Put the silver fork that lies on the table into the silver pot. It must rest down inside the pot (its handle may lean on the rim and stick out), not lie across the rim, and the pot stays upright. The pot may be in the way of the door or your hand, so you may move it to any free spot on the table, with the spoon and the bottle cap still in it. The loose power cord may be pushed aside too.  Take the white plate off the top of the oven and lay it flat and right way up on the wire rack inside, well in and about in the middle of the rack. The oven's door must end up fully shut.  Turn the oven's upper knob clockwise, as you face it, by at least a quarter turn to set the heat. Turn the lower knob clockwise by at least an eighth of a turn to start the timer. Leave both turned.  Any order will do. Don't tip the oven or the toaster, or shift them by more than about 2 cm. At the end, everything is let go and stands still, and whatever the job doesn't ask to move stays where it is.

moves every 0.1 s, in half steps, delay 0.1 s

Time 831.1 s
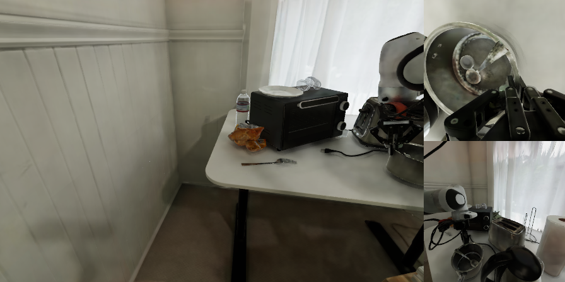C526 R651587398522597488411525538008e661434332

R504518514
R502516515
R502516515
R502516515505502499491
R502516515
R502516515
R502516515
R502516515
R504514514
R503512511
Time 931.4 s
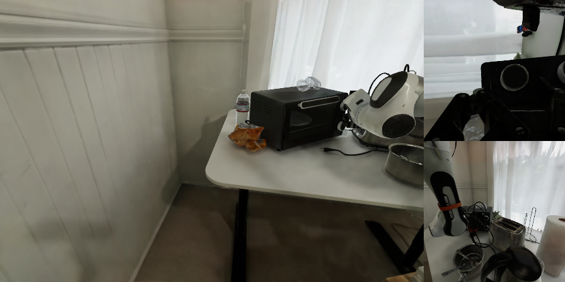C526 R640564461518513598497599488067e666448356

R491514507495496504500
R491512504495496504500
R491512504495496504500
R491512504495496504500
R492512505495496504500
R492512505495496504500
R492512505495496504500
R492512505495498504500
R492512505495498504500
R494508503
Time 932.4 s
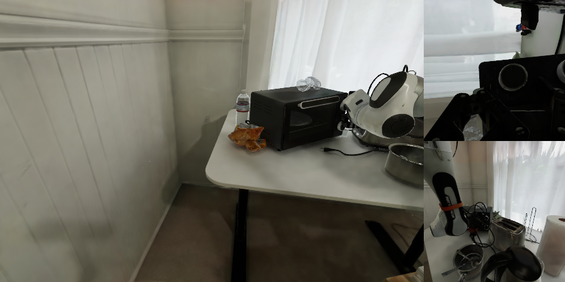C526 R639565462517514598496599487067e666449356

R494508503
R495508501
R496508502
R496508502
R496508502
R496506502
R496506502
R496506502
R496506502
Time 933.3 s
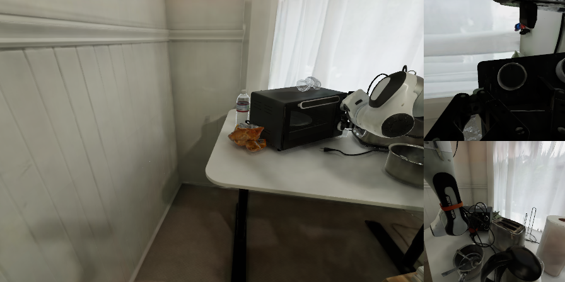C526 R639565462517514598496599486067e666449357

R496504502
R496504502
R497504501
R497504501
R497504501
R497504501
R497504501
R497504501
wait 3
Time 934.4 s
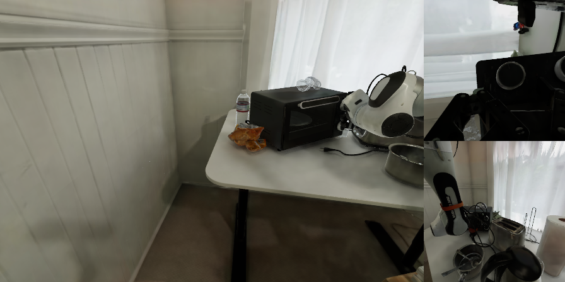C526 R639566462516515597495599485067e666449357

R504500505
R510498506499500497500
R515498509
R518496508499502495500
R518496508499502495500
R515496506499502495500
R513496505498502492500e490494494
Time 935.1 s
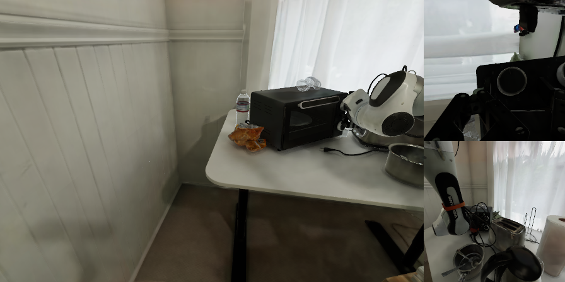C526 R641566463517515597495599485067e666449357

R511496504498500492500e490494494
R506494501500500493500
R502492501499500495460
R498492499500500496460
R501492498500500496460
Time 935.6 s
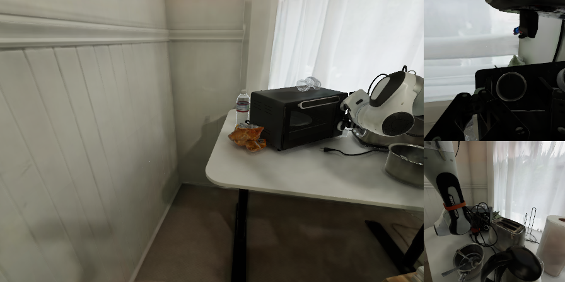C526 R642566464518516597496599485060e666449357

R501492498500500496470
R502494497498500496479
R501498494498500496484
R501498494498500496484
R501498494498500496484
R501498494
R501498494
R501498494
R501498494
R501498494
R501498494
R501498494
R501498494
R501500494494502503490
R501500494490502513490
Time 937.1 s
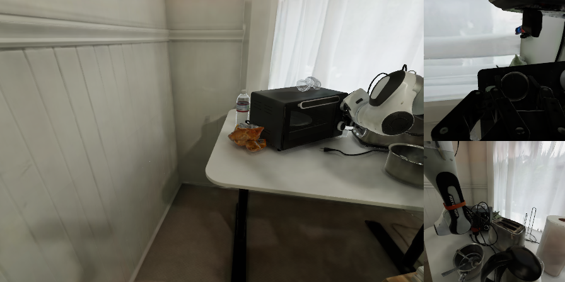C526 R642566465518515597497599485040e665449356

R501500494485504521490
R501500494483506529490
R501500494481506533490
R501500494481508535490
R501500494481508535490
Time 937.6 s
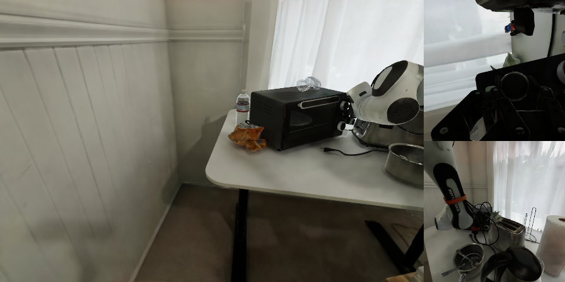C526 R642566465516526595483596477040e666446353

R501500494481508535490
R501500494481508535490
R501500494481508535490
R501500494481510535490
R501500494481510535490
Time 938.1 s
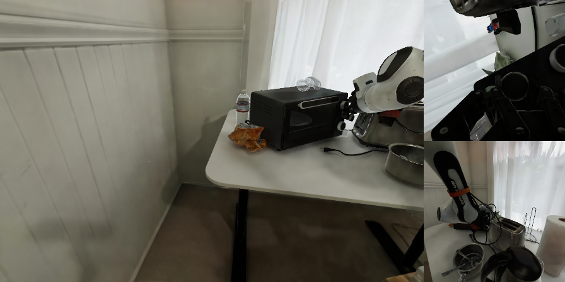C526 R642566464511541591461586466040e668443349

R501498494482508534490
R500498496484508530490
R500498496490506522490
R502498497495504513490
R502498497499504506490
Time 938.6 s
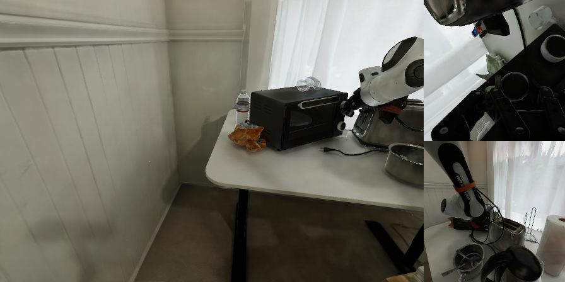C526 R641567464506551586446574460040e670443348

R502498497
R502496497
R502496497
R502498497
R502498497
R502496497
R502498497
R502496497
R502498497
R502498497
R502496497501504503514
R502498497501504503510
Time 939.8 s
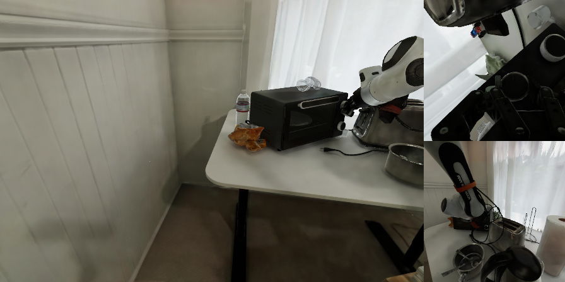C526 R641567464506552585445573459040e670442348

R502498497501504503510
R504496498
R505494499
R504494500
R504494500
R504494500
R504494500
R504494500
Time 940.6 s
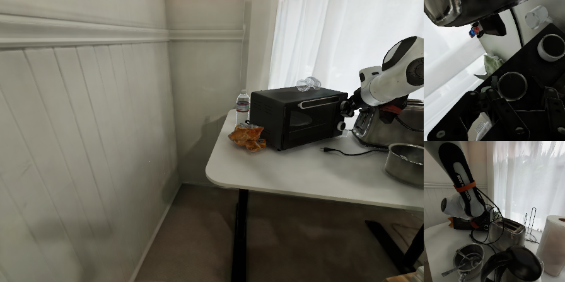C526 R641567464505552585445573458050e670442348

R507494500
R507496500
R507496500
R504494493
R503490488
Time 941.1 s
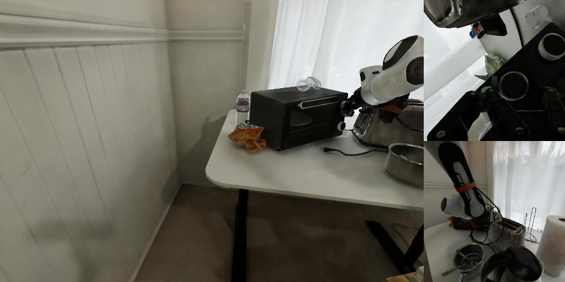C526 R641567464505553585444572459050e671442347

R501480470
R503468455
R502452441504502500506
R503438432504502500506
R503432432504502500514
